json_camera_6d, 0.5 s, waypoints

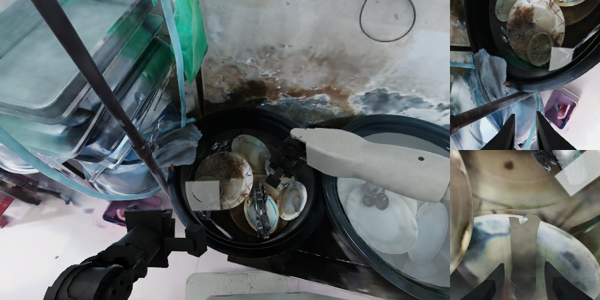R 207 80 823, 0 49 87, -80 -53 29, 37. L -118 139 464, 19 -15 97, 9 99 13, 19. Base. Head -3 60. Camera 1507, 0 -49 -87
{"right": {"position": [0.207, 0.080, 0.823], "rotation": [-0.603, 0.694, -0.393, -0.798, -0.526, 0.295], "gripper": 0.037}, "left": {"position": [-0.118, 0.139, 0.464], "rotation": [0.978, -0.067, -0.198, 0.094, 0.987, 0.129], "gripper": 0.019}, "base": [0.000, 0.000, 0.000], "head": [-0.052, 1.048]}

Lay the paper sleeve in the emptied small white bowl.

{"right": {"position": [0.207, 0.084, 0.826], "rotation": [-0.602, 0.694, -0.394, -0.798, -0.525, 0.295], "gripper": 0.032}, "left": {"position": [-0.118, 0.139, 0.464], "rotation": [0.978, -0.066, -0.199, 0.093, 0.987, 0.130], "gripper": 0.020}, "base": [0.000, 0.000, 0.000], "head": [-0.051, 1.049]}
